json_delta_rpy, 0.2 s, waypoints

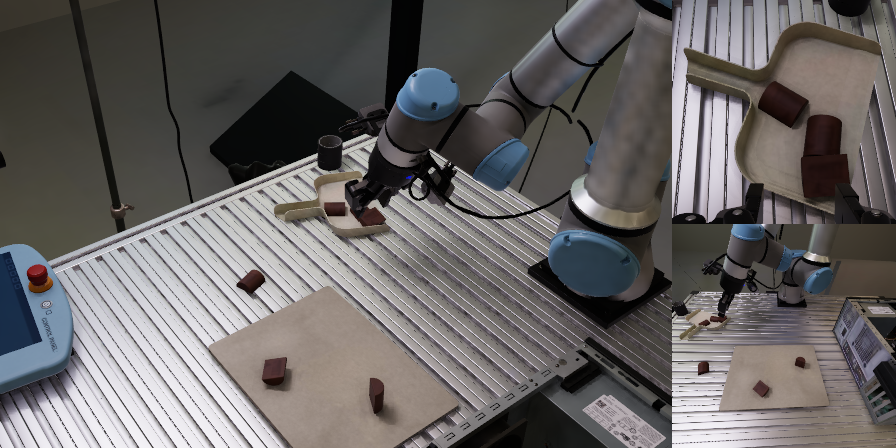R 225 -305 76, -5 -45 -89, -100 8 1, 43. Camera 931 535 891, -47 -63 -62, -80 60 0

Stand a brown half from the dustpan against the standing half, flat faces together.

{"arm": {"position": {"x": -19.3, "y": -0.4, "z": -4.1}, "rotation": {"roll": -7.5, "pitch": 0.0, "yaw": -7.8}, "grip": 0.55}}
